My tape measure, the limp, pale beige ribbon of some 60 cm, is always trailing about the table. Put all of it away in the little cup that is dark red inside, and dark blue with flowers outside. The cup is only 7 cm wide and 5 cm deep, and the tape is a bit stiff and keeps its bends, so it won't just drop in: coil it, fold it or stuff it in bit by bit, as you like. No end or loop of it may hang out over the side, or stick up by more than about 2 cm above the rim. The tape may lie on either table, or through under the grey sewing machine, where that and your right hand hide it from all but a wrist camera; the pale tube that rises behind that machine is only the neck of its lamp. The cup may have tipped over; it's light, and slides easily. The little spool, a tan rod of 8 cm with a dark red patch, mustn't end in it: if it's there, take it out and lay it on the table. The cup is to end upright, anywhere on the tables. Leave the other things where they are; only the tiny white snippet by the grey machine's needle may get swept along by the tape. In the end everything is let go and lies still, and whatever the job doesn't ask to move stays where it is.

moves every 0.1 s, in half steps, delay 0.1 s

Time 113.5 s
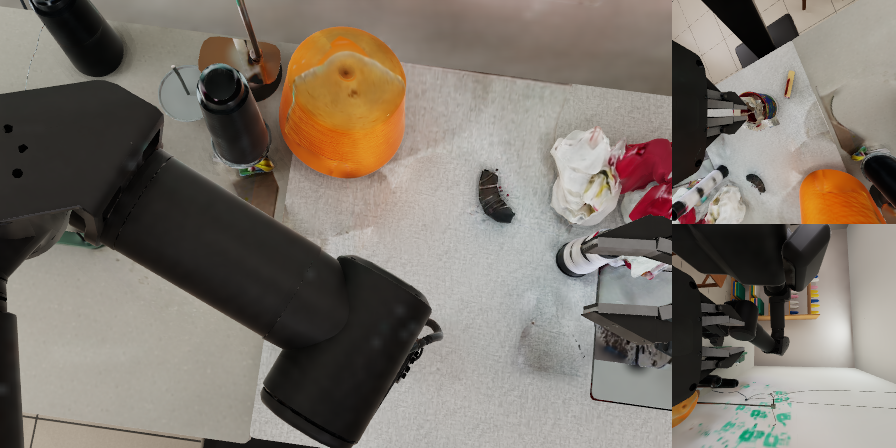C579 R543617260400500505505500600035e633639182 L515710255513599504550490586011e449619274

hold
hold
hold
hold
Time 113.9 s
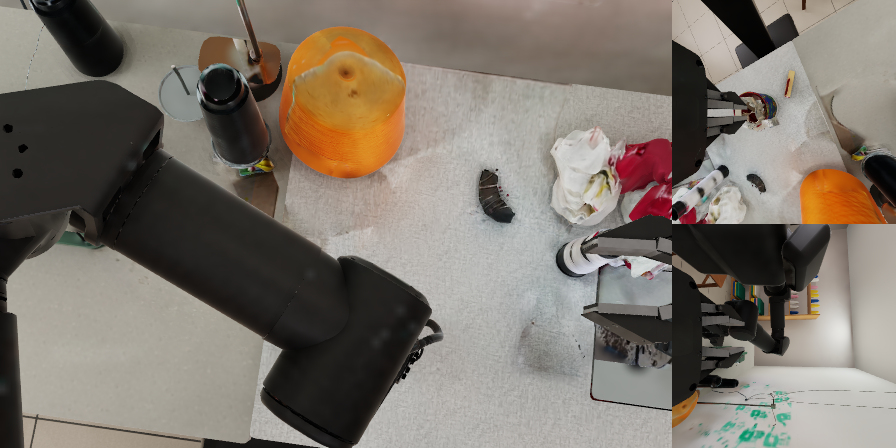C579 R543617260400500505505500600035e633639182 L515710255513599504550490586011e449619274

hold
hold
hold
hold
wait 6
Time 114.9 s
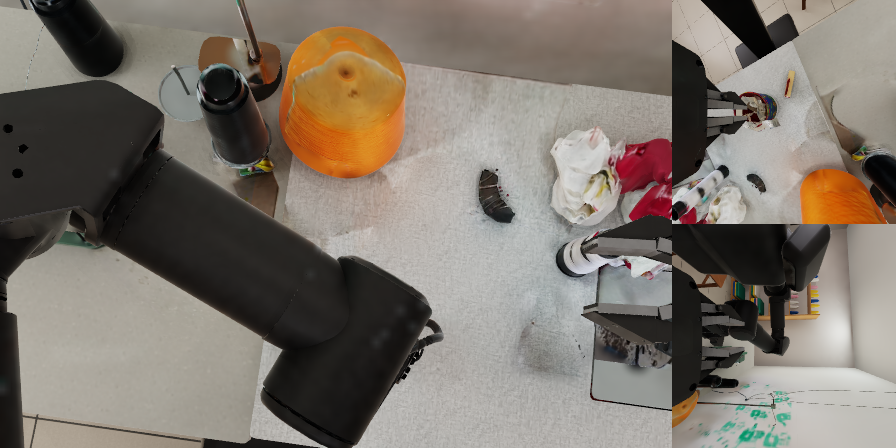C579 R543617260400500505505500600035e633639182 L515710255513599504550490586011e449618274

hold
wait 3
L496498503
L493496505
L486492511500500500509
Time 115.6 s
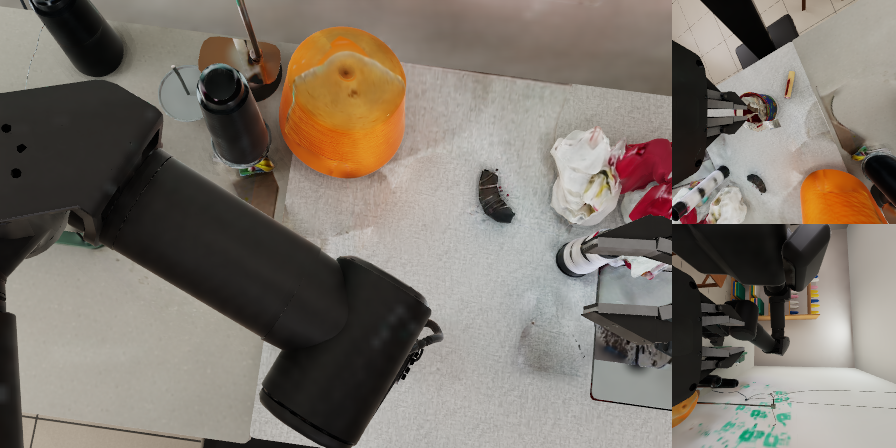C579 R543617260400500505505500600035e633639182 L515709255513599503550490586011e448618274

L480492512500500500509
L485496509500498500506e490476500
L487496508500498500509e494476499
L484494513502500502508
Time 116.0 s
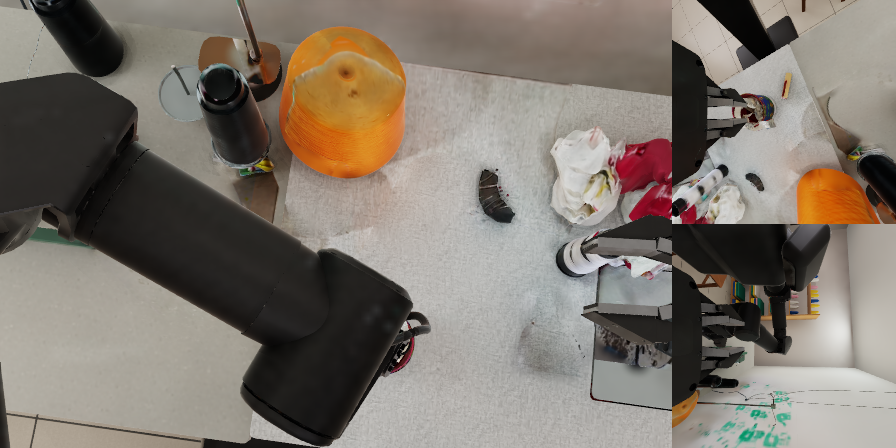C579 R543617260400500505505500600035e633639182 L512708257514599503550491586021e445614274

L484494511502500502506
L487496506500500500510
L487496508500500500509
L487496508500500500506
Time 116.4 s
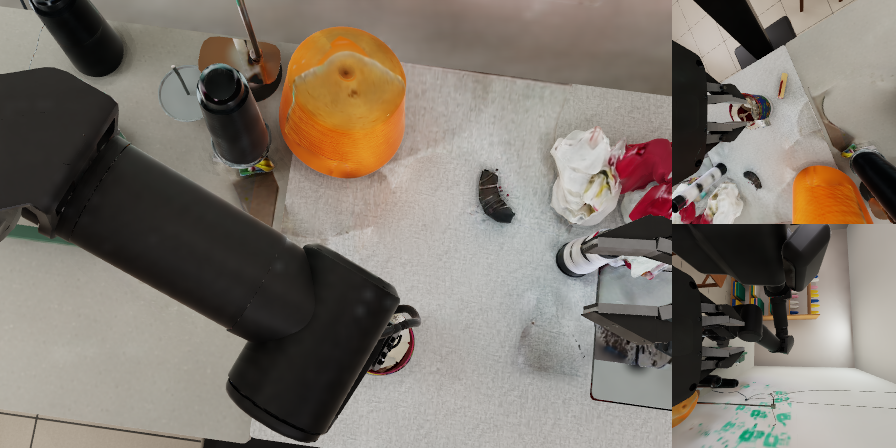C579 R543617260400500505505500600035e633639182 L509707258514599503550490586034e443612274

L489496508
L489498506500498502508
L489498506502498502508
L489498508502500500505
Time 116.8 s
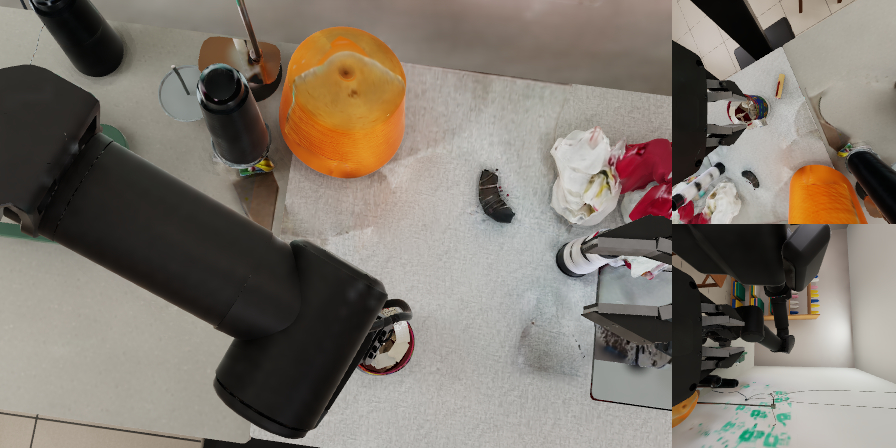C579 R543617260400500505505500600035e633639182 L508706259513599503550491586039e441611274

L489496508
L489496506
L494498503
L494500503500498500508
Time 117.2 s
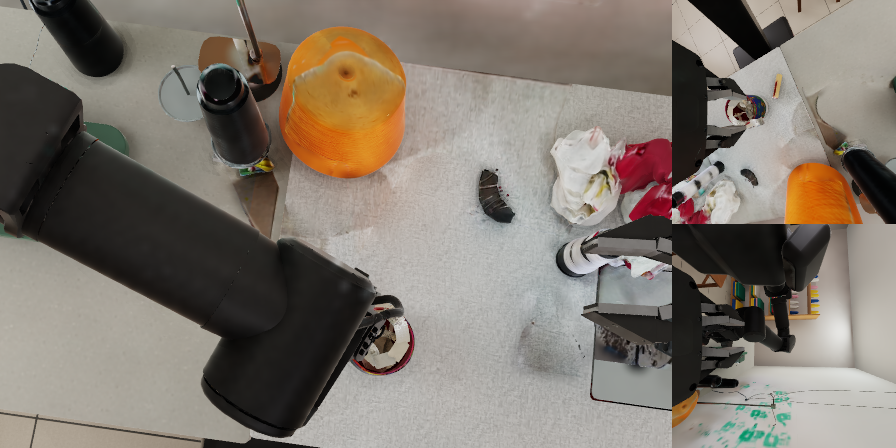C579 R543617260400500505505500600035e633639182 L506705260514599504550490586042e439609273

L491498506500498500508
L489498506500500500506e493486497
L491498506e493486497
L489496508
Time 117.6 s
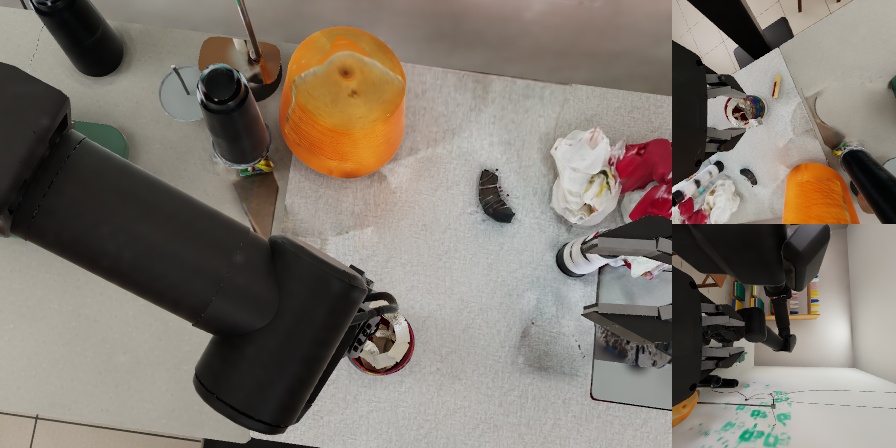C579 R543617260400500505505500600035e633639182 L505705261514599503550490586050e437608273

L493498505
L496500503
hold
hold
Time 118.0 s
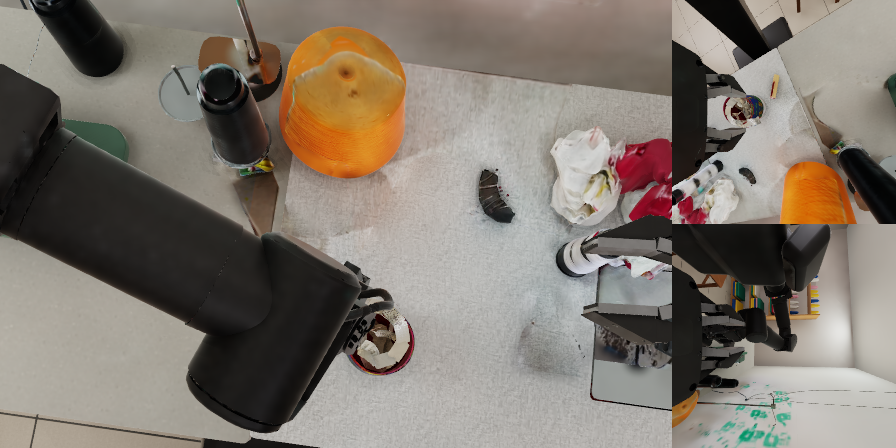C579 R543617260400500505505500600035e633639182 L504704261514599504550490586050e436607273

hold
L499506504500496500500
L499512508498492500500
L502520512498490500494
L505522515498488500494
L504524513498486500492
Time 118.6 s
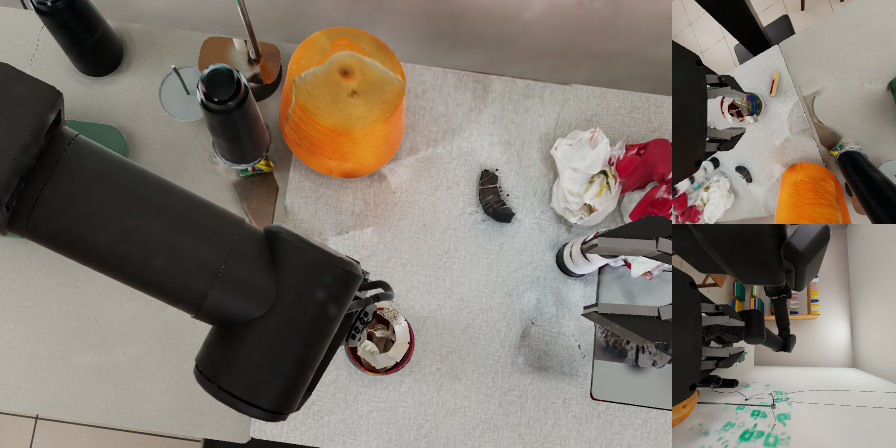C579 R543617260400500505505500600035e633639182 L505707263514599504545490589046e437610273

L504524513498486500495
L504526511498488500494
L504526511498490500500
L503516506498494500500
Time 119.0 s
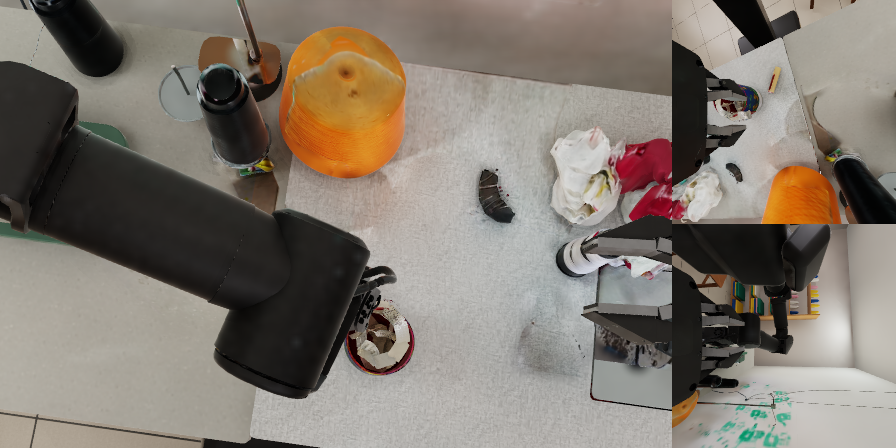C579 R543617260400500505505500600035e633639182 L506711266514599504538491592040e437613273

L503516504
L503520504500496500500
L500520502
L498518500
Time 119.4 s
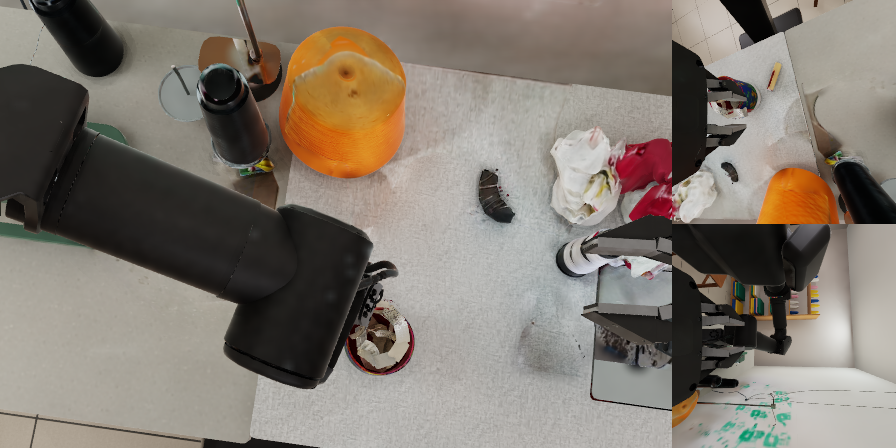C579 R543617260400500505505500600035e633639182 L506714267514599504536491593038e438616274

L498518502
L500518500
L500514498
L500512500
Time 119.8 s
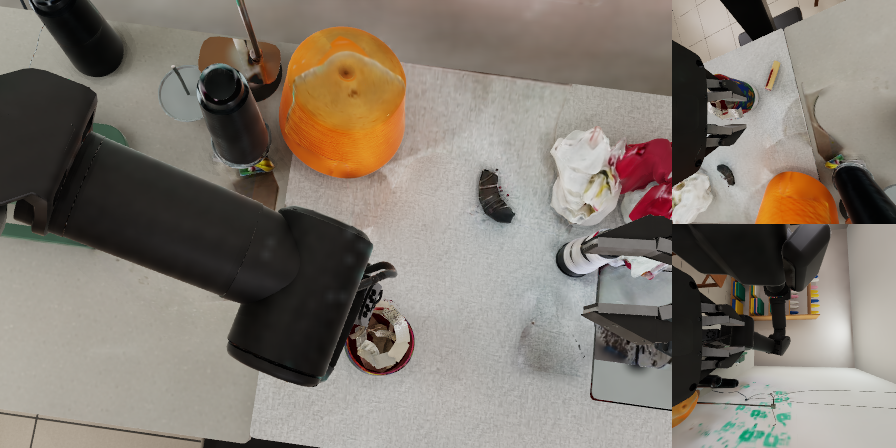C579 R543617260400500505505500600035e633639182 L506717267514599504535492593038e439618274

L500514502
L500514502
L500514500
L500512500
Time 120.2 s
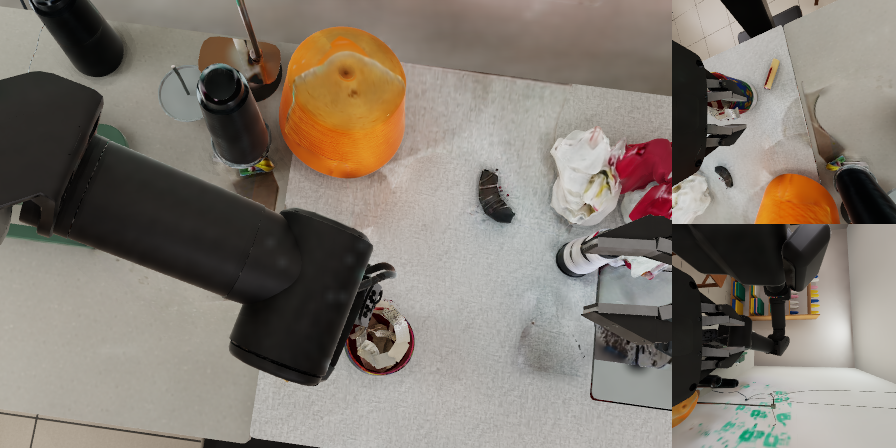C579 R543617260400500505505500600035e633639182 L506719267514599504535491593038e439619274

L500508500498500500462
L500504502498500500462
L500500500
L500500500500500500514
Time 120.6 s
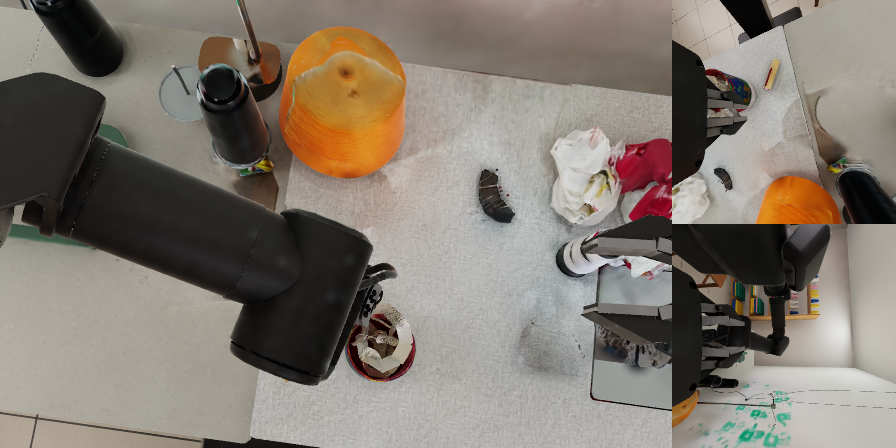C579 R543617260400500505505500600035e633639182 L506720267514599503536492593013e439619274

L500500500500500500514
L500500500500500500512
hold
hold
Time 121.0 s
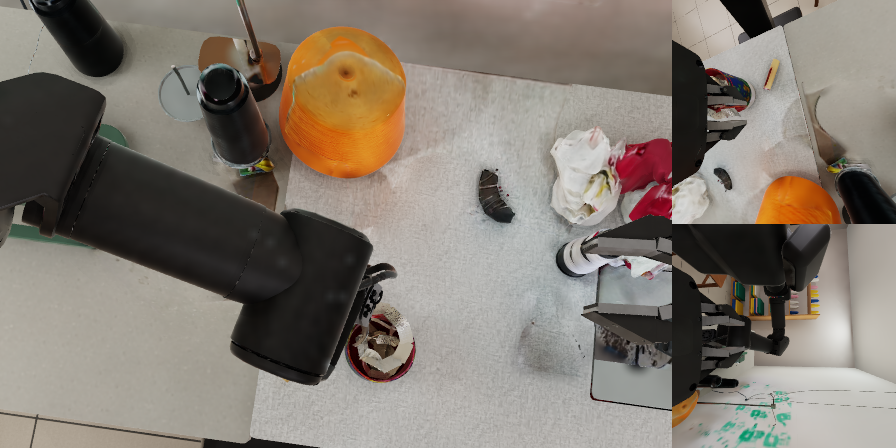C579 R543617260400500505505500600035e633639182 L506720267514599503536492593026e439619274

hold
L503504504
L503506506
L501510506500500500494
L498512500500500500494
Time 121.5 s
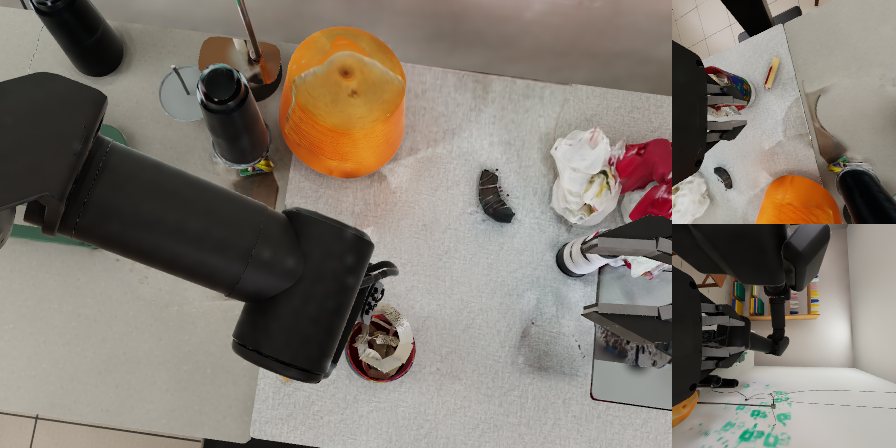C579 R543617260400500505505500600035e633639182 L507720267514599503536492593025e440620274

L500510500500500500476
L500506500500500500479
L500502502500500500488
L500502500500500500489
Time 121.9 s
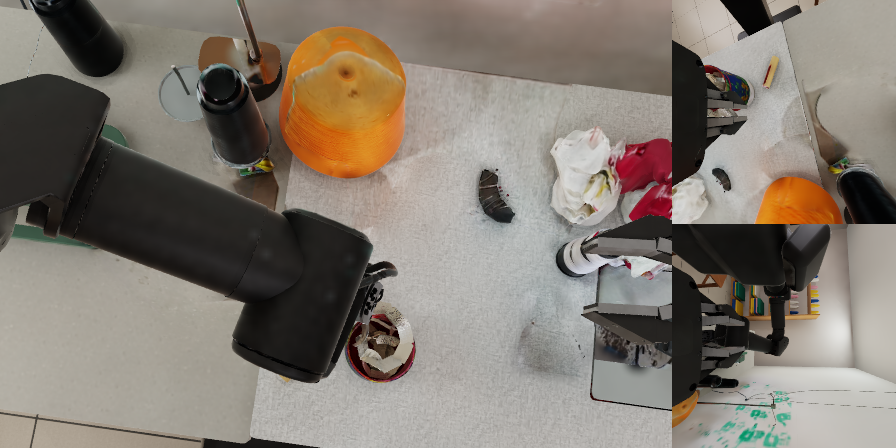C579 R543617260400500505505500600035e633639182 L507721267514599503536492593013e440620274

L500502500500500500489
L500492500
L500482500
L500474502
L501470504
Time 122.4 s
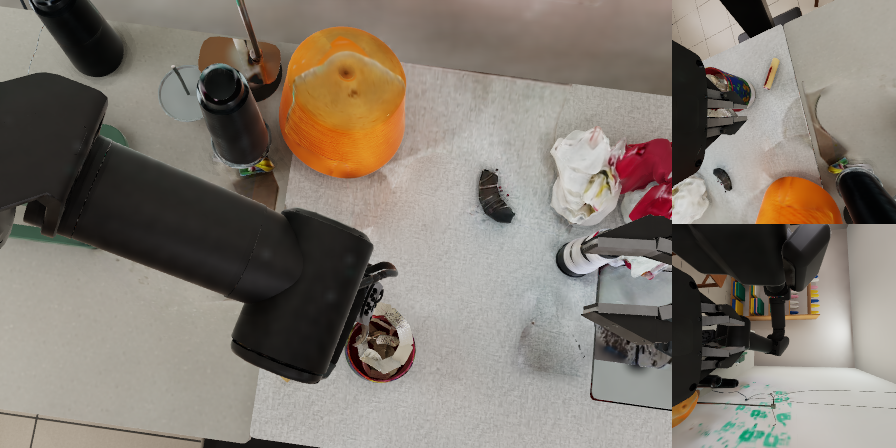C579 R543617260400500505505500600035e633639182 L507720267514599503536492593013e439619274

L500480502
L500492502
hold
hold
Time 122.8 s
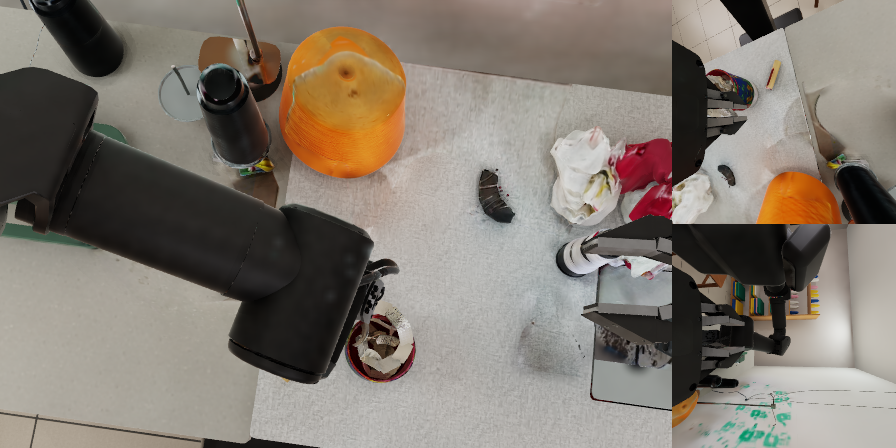C579 R543617260400500505505500600035e633639182 L507717267514599503536492593013e439618274

L502498498498492500490
L505496493498484498490
L512496488495474497490
L513498483493468495490
L515498483491466495490
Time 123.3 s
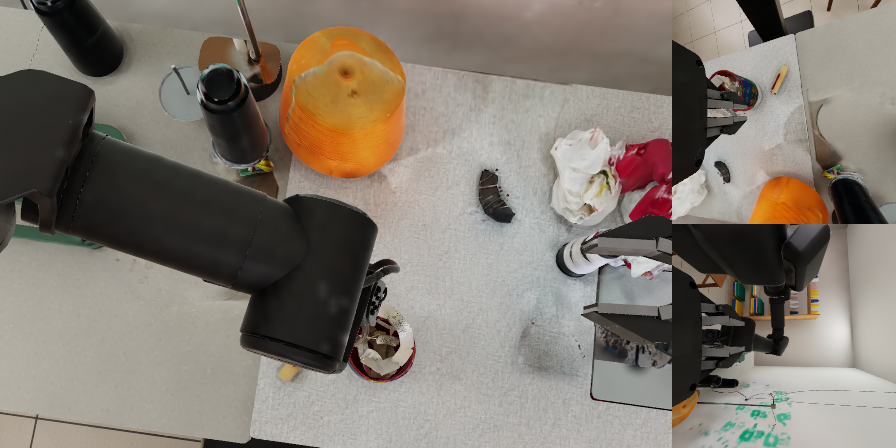C579 R543617260400500505505500600035e633639182 L508716265515599503523494597012e439621273

L513498483491466495490
L515498483493466495490
L513500483493468495490
L508502490495480497490
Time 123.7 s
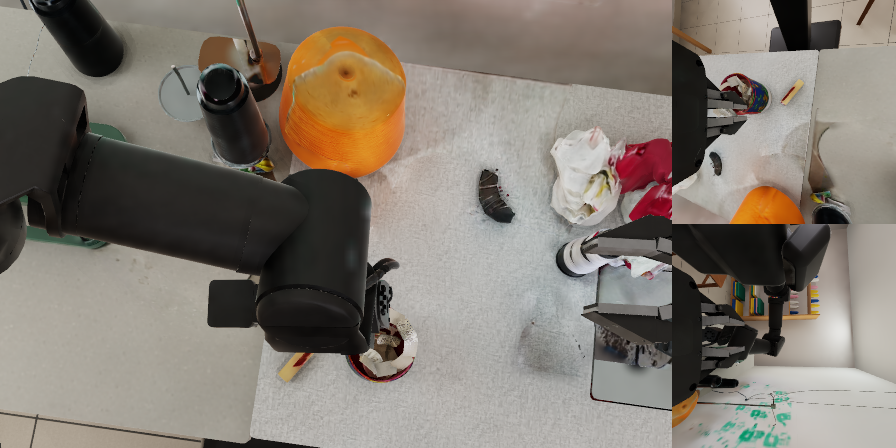C579 R543617260400500505505500600035e633639182 L511716261518598501496500600012e437627272

L507504491496482499490
L508502486496476499490
L506504489495478497490
L504506489493482497490
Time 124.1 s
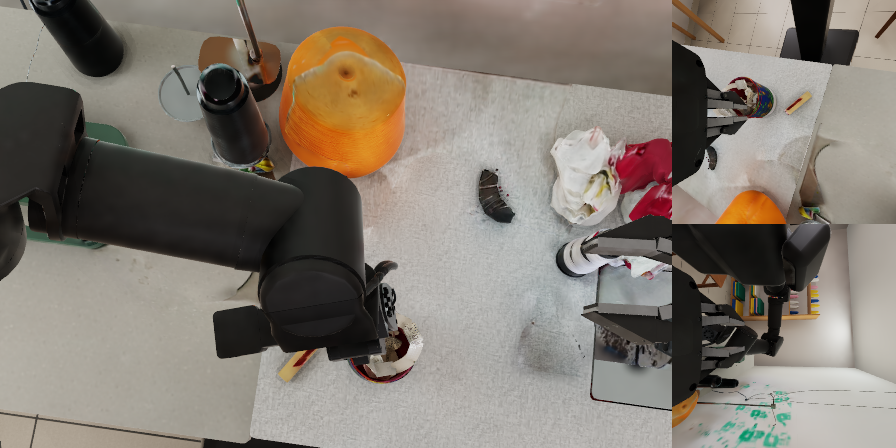C579 R543617260400500505505500600035e633639182 L512716259519598501483502599012e436629272

L504506487494482499490
L504506489496482499490
L502506489498484498490
L500504490498486498490
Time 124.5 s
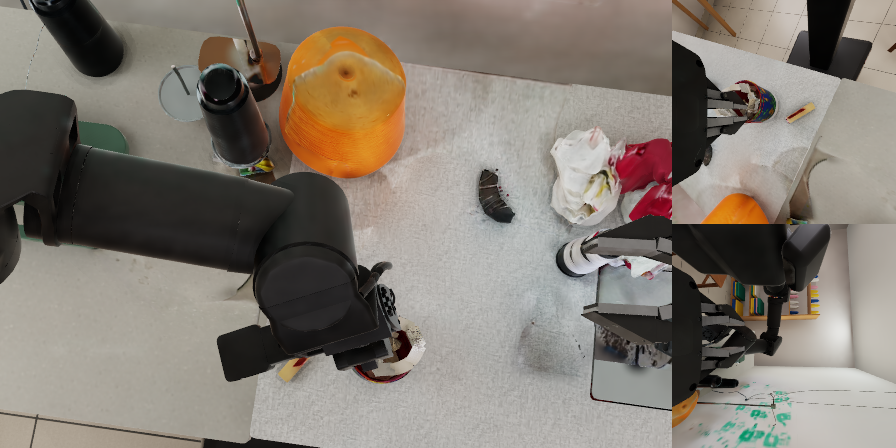C579 R543617260400500505505500600035e633639182 L513716257520598501471505596012e435631271

L502504487496486499490
L502504489496486499490
L502504487496486499490
L502504487496488499490
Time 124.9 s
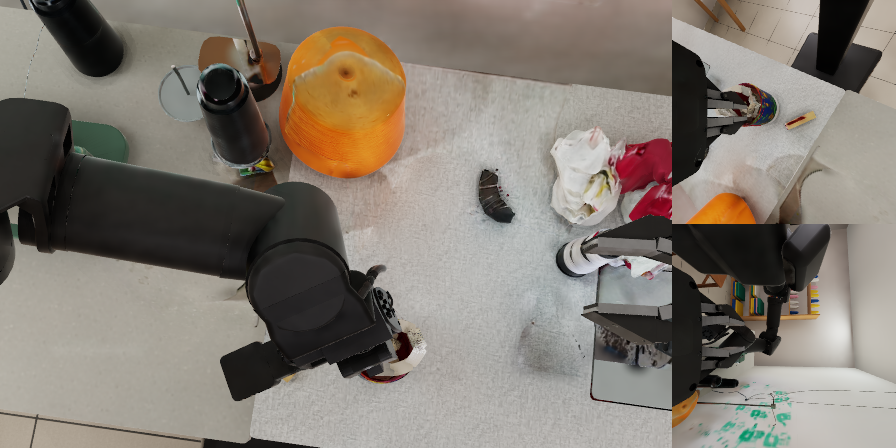C579 R543617260400500505505500600035e633639182 L514717255521598501460508591012e433633270

L502504487496488499490
L502504487496486499490
L502504487496486499490e490524490
L504504487496486499490e490524490
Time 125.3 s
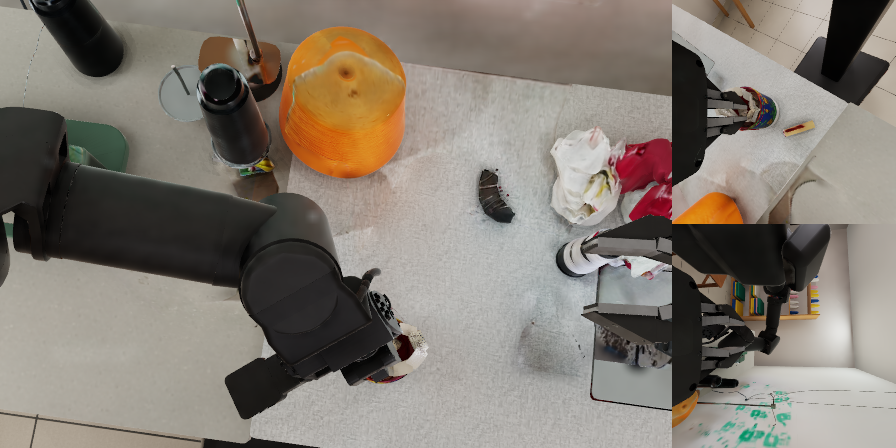C579 R543617260400500505505500600035e633639182 L514718254522598501453510588012e431635269

L506504489496486499490
L503502493487448498490
L501500496479410498490
L497504492473396499490
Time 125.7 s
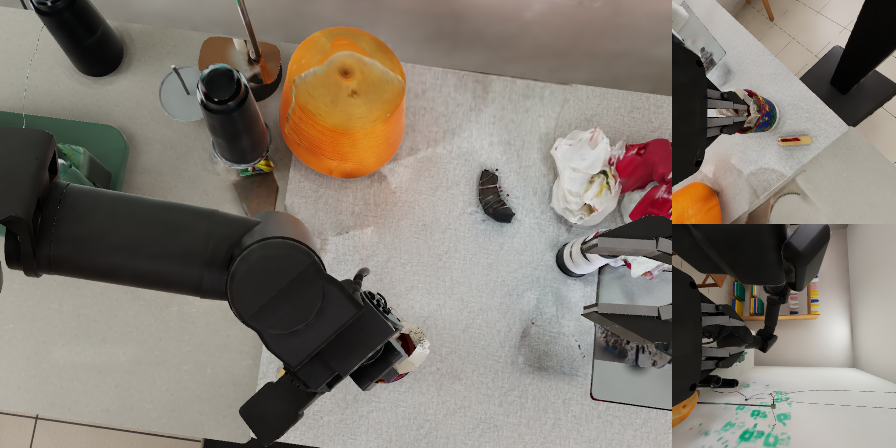C579 R543617260400500505505500600035e633639182 L515718253523597502429515569012e427641265

L498502488473396499490
L498502490473398499490e464578435
L500500488473398497490e480584430
L502502487473396497490
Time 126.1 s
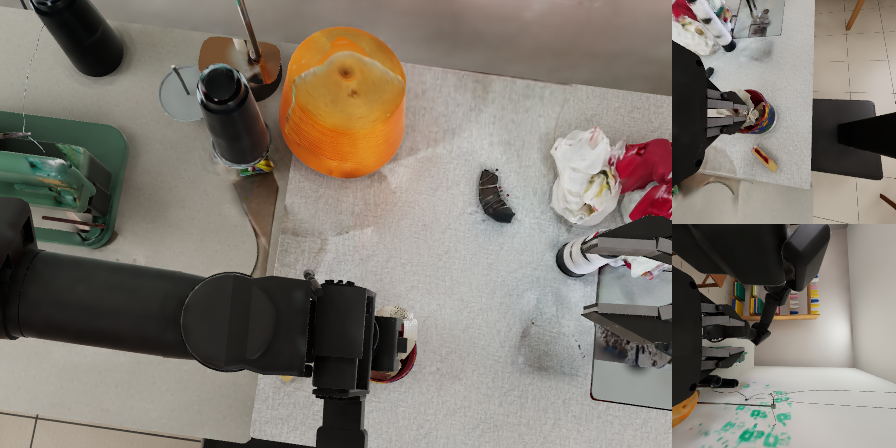C579 R543617260400500505505500600035e633639182 L515718254522598502402522497012e419654255

L502500486473396497490
L504500485473396497490
L505500485473398497490
L508500486483442497490
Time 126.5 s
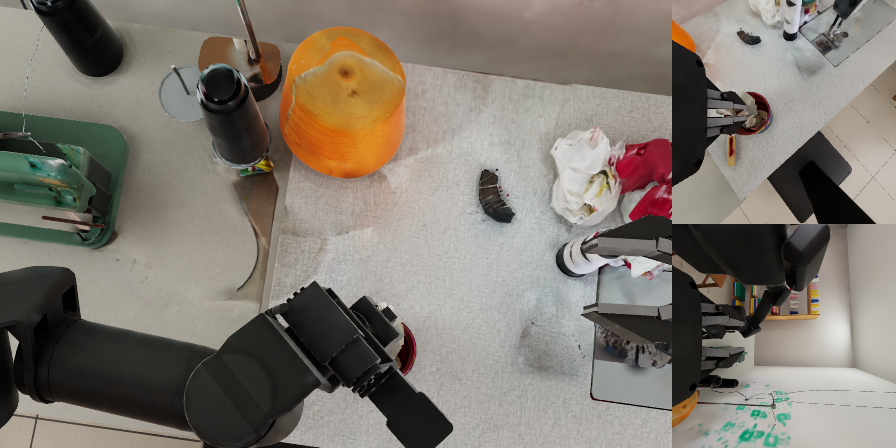C579 R543617260400500505505500600035e633639182 L514718254522598502435516426012e422668245

L506502489493486497490
hold
hold
hold
